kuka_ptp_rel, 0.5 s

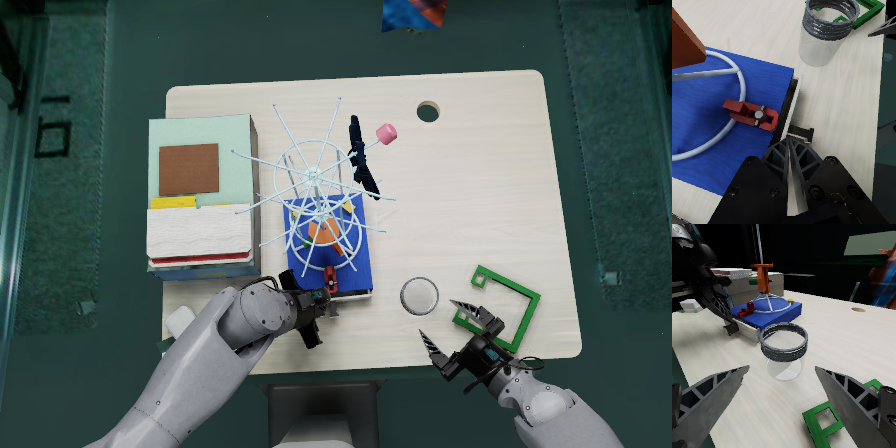R joints -109 -46 50 -61 31 -42 15, 227 -231 59, 70 56 -44, 63 -78 -1, 78. L joints 93 -74 -50 -80 21 29 -35, 264 -18 35, 16 -47 -87, -94 -35 1, 0. Camera 149 -38 1163, 23 -1 -97, -5 -100 0

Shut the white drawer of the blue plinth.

R: PTP_REL {A1 -1.17, A2 -0.55, A3 2.29, A4 -0.41, A5 -0.92, A6 0.51, A7 0.88}
R: GRIP(78.4)
L: PTP_REL {A1 -0.69, A2 -0.25, A3 -0.07, A4 0.82, A5 -0.05, A6 -0.25, A7 -0.26}
